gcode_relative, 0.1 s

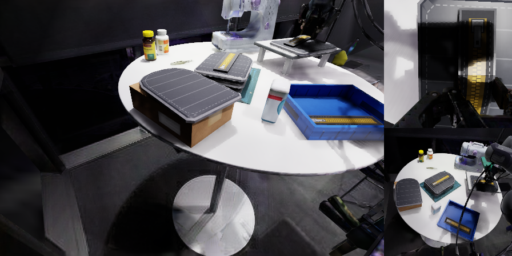R 686 -265 122, 0 4 -100, 99 -12 -1, 43. Camera 289 508 273, 64 -44 -63, -54 -84 4

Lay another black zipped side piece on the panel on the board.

G91 G1 X0.1 Y-0.1 Z-2.3 A0.0 B-0.2 C0.0 S2.9
